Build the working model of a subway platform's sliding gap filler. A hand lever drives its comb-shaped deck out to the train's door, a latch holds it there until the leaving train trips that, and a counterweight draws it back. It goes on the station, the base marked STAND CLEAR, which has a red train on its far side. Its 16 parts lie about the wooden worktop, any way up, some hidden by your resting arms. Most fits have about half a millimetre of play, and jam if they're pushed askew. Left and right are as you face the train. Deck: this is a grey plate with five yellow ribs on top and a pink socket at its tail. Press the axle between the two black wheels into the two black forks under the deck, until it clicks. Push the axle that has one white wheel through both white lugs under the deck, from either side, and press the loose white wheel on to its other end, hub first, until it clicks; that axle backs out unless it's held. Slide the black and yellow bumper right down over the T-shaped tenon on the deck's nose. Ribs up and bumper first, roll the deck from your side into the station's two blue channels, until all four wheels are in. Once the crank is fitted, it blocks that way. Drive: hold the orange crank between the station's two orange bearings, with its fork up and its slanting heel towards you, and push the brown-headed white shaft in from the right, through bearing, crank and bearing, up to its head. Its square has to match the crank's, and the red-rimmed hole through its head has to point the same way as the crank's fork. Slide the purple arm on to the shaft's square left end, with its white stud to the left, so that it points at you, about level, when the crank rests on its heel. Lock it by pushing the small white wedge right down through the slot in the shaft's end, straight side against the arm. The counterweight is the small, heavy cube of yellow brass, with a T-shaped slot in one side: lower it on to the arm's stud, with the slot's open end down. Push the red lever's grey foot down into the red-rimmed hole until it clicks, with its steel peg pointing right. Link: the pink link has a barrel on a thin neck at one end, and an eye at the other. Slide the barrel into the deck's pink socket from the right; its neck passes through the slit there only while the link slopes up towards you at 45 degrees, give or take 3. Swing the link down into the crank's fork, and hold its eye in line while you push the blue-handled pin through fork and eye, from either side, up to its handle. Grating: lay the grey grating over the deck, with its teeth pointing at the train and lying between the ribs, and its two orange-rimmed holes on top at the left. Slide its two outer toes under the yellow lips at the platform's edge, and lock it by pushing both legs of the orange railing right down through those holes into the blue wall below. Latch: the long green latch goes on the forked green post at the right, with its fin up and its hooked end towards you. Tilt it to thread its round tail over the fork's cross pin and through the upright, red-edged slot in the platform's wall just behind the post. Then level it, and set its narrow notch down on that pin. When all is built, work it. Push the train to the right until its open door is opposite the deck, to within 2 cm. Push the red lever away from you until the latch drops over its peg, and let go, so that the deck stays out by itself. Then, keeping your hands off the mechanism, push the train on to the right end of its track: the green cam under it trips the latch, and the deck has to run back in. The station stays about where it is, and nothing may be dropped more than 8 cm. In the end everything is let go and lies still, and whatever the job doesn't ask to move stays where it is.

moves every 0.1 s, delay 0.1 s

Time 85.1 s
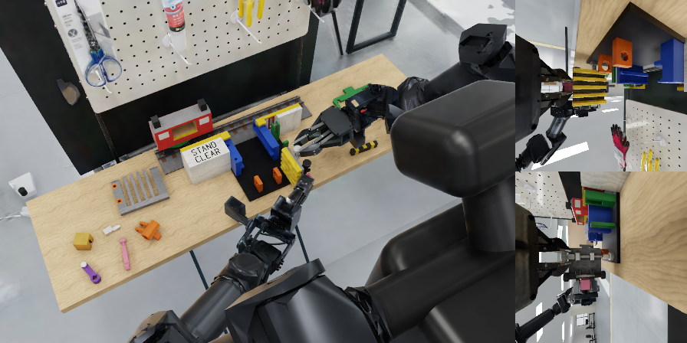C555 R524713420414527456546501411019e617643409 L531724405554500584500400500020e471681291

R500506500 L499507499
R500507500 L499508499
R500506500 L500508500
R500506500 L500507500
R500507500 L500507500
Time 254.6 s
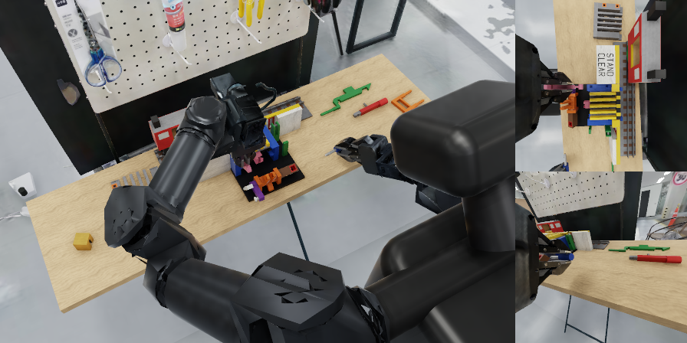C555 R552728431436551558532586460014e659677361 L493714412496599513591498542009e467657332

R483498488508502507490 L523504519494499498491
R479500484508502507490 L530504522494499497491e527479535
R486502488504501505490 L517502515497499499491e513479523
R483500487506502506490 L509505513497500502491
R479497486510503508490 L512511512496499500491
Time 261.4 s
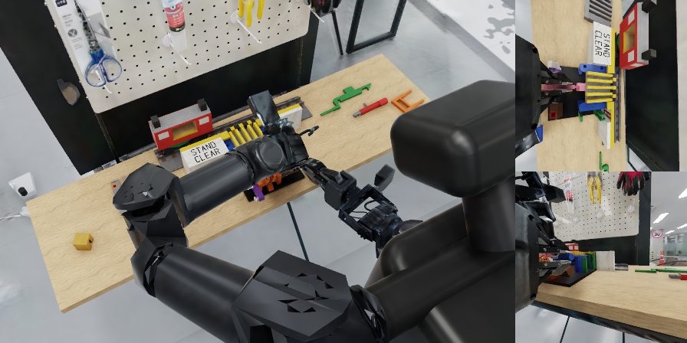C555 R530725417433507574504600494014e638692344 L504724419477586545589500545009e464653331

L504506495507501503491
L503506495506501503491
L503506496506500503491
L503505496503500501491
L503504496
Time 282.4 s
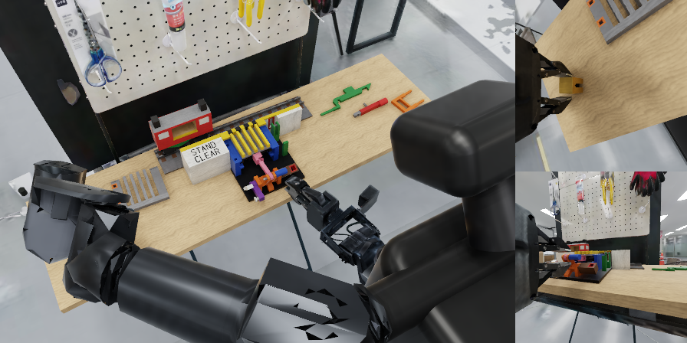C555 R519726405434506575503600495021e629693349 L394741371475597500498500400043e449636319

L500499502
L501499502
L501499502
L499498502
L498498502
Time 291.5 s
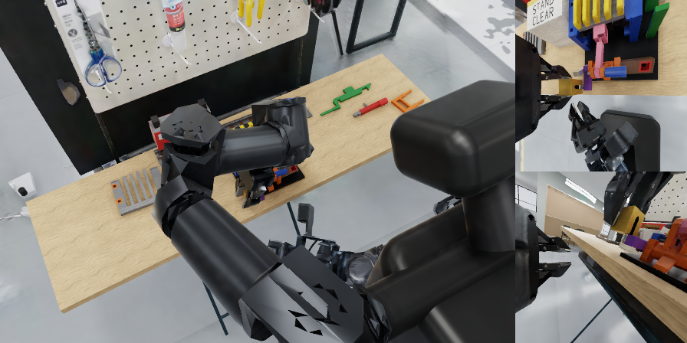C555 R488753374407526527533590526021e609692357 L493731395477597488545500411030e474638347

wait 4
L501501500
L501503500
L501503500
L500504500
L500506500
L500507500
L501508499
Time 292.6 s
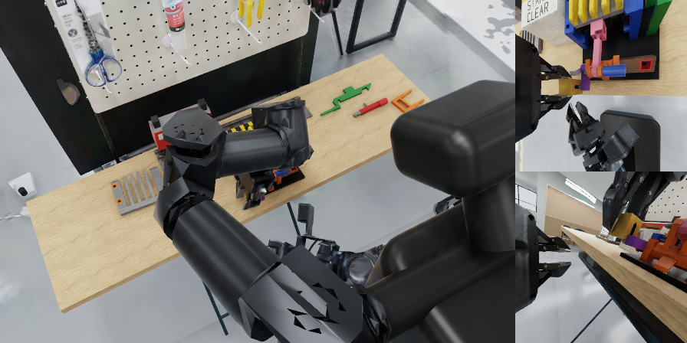C555 R488753374407526527533590526021e609692357 L493734395477597489545500411030e475640347

L501507499
L501507499
L500507500
L500507500e502499502
L500507500
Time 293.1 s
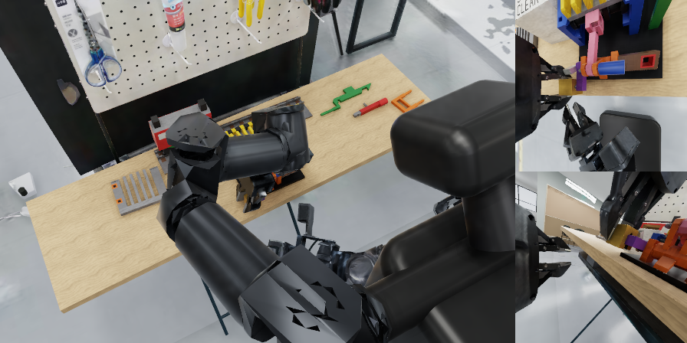C555 R488753374407526527533590526021e609692357 L493737395477597488545500411030e476642347

L500505500
L500503500
hold
L500500500
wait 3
L500500500500500500514
L500500500500500500514
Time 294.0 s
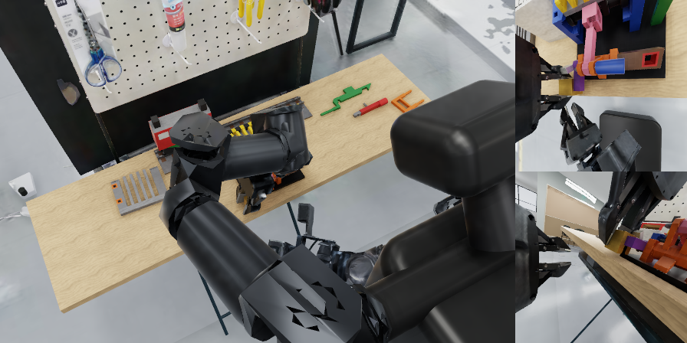C555 R488753374407526527533590526021e609692357 L493739395477597488545500411030e477642348

L500500500500500500512
hold
hold
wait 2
L501495501
L502490502
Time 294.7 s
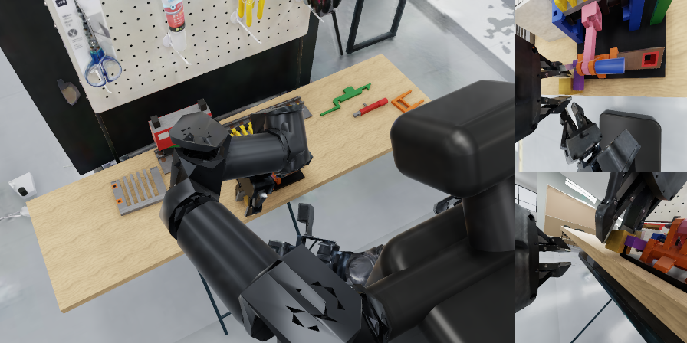C555 R488753374407526527533590526021e609692357 L493739394477597488545499411042e476641348

L501480504500502500500
L500473505500504500500
L490473506501510500500
L483476507501514500500
L474479507501517502500
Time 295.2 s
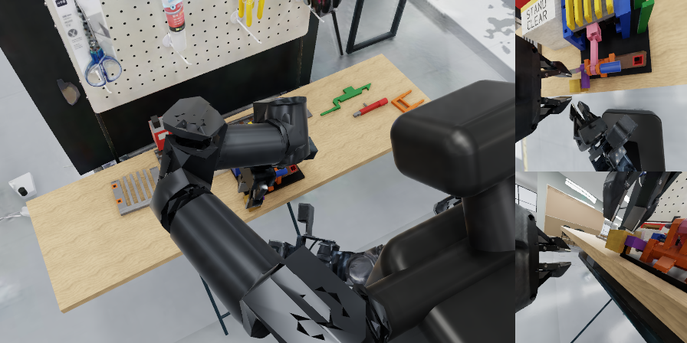C555 R488753374407526527533590526021e609692357 L493729396478597490535499406043e473633348

L474482504500519501500
L473485502500519501500
L472486503500518501500
L473489502500518501500
L473490502500518501500
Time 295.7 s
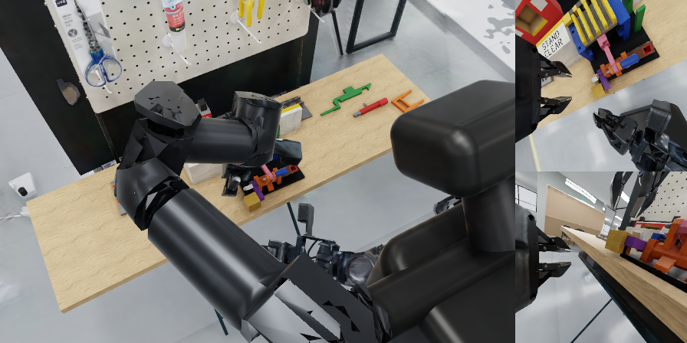C555 R488753374407526527533590526021e609692357 L481722399475597500500500400043e464619342

L474493501500518501500
L473494502500518501500
L474496501499518501500
L473497503500517501500
L473500503500517500500
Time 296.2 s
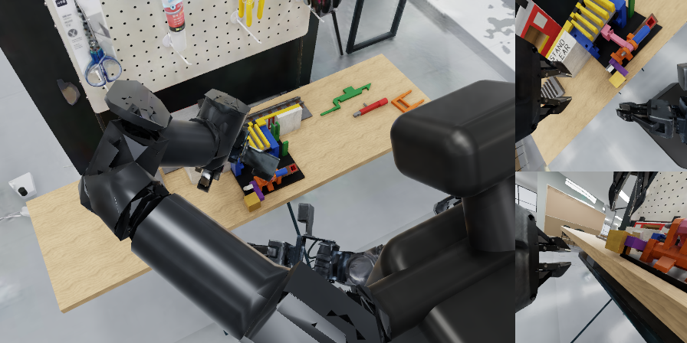C555 R488753374407526527533590526021e609692357 L470720401477597509465500406043e458612335

L472502502500517501500
L472503502500517501500
L474505502499518500500e494504493
L473506503500518501500e496506495
L475510502500517500500
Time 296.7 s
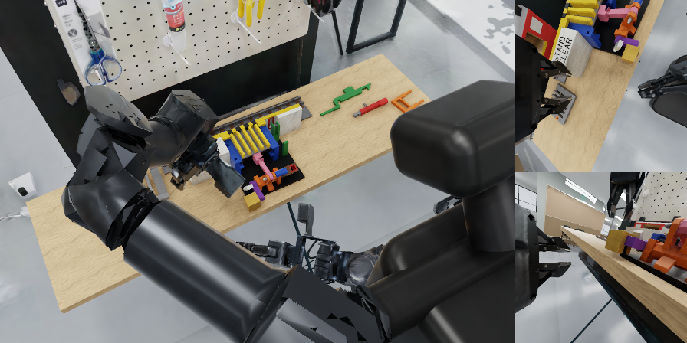C555 R488753374407526527533590526021e609692357 L458721404481597517434501425043e455612332

L476513501499517500500
L478513501499515501500
L485510500499510501500
L488509499499508500500
L490508500500508500500
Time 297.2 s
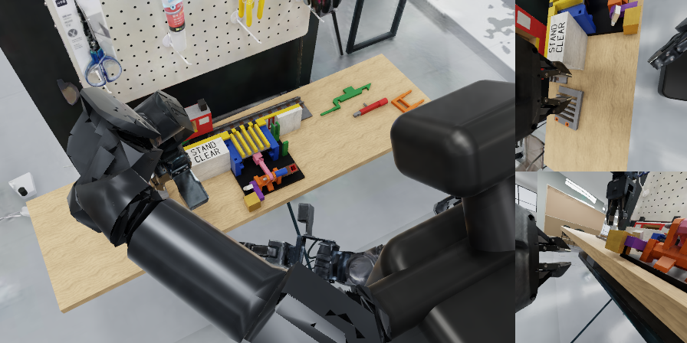C555 R488753374407526527533590526021e609692357 L448726405487597522416501446043e456615333

L490508499500506501500
L493507499499505500500
L494506499499505500500
L495504500
L496505499499502500500
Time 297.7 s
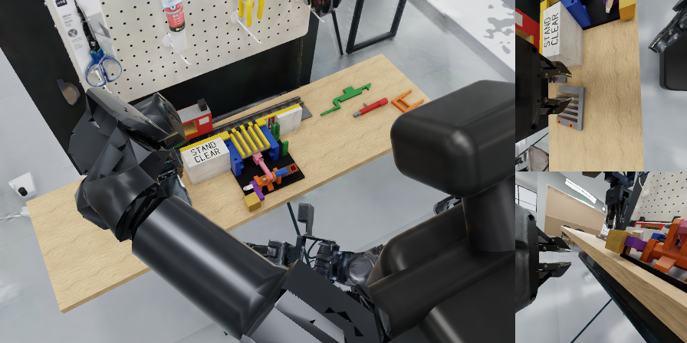C555 R488753374407526527533590526021e609692357 L444728406489597524411501455043e457617335

L495505499499504500500
L494506499500504500500
L497504499
L499503498
L500501498
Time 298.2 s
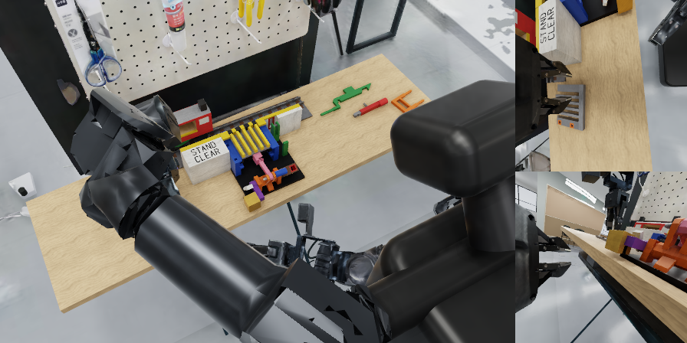C555 R488753374407526527533590526021e609692357 L442730406490597524408501460043e458618336

hold
hold
hold
hold
hold
hold
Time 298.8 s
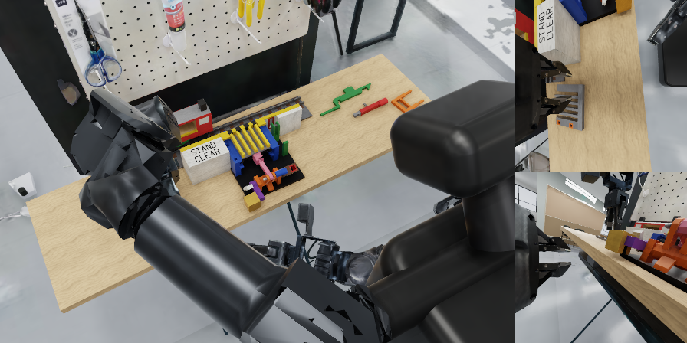C555 R488753374407526527533590526021e609692357 L443730406490597524408501460043e458618336

hold
L498507502500500500482
L496513504500500500482
L497518502499501500488
L499516501
L499513501
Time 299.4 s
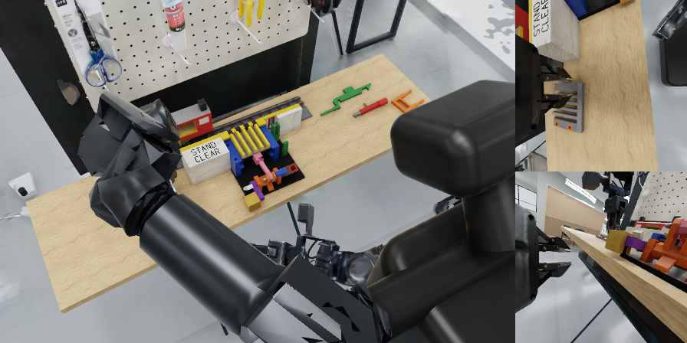C555 R488753374407526527533590526021e609692357 L441734408490597524408501460026e460622338

L500511501
L500509500
L500509500
L500509500
L501509500
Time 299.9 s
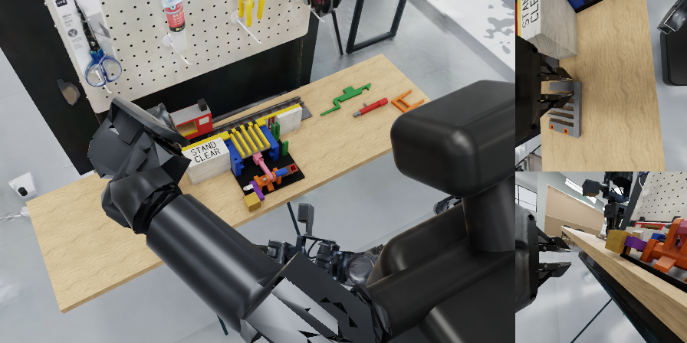C555 R488753374407526527533590526021e609692357 L440738409490597524408501460026e462626340

L501507500
L501504499
L501502499
L501501499
L501501499
L501501499
L501501499
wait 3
L501501500500500500474
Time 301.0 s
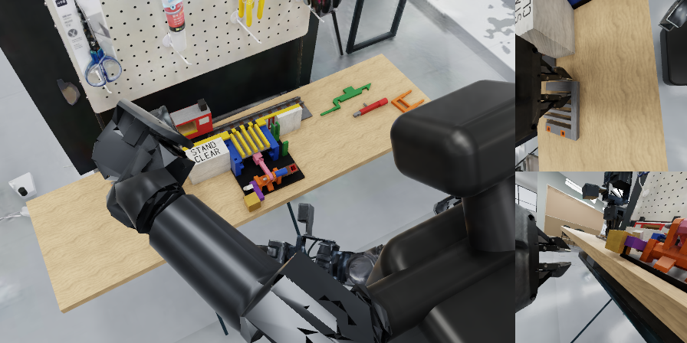C555 R488753374407526527533590526021e609692358 L440740409490597524408501460026e463628340

L501501500500500500474
L501501500500500500479
L501501500500500500479
L501501500500500500479
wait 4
R505497502501498499500 L501495500
R511494505502495497500 L501490500
R522491511504492494500 L504477501
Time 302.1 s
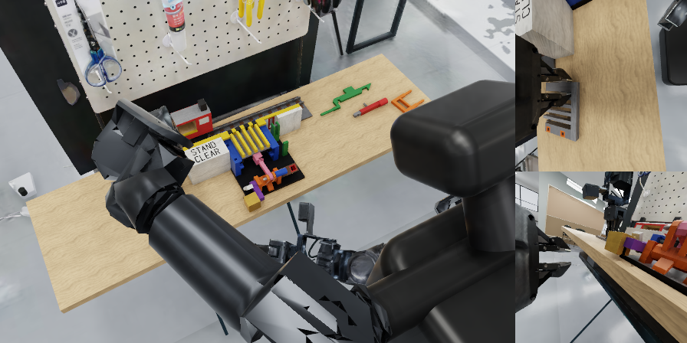C555 R489752374407527525534590528021e612692360 L441740408490597523408500460021e462627340

R529488515506490493500 L507466502
R524490515506492495500 L507469505
R522491514505493495500 L512471506502499500490
R523489511505491494500 L519471504
R527488516506491493500 L523467507501499500490
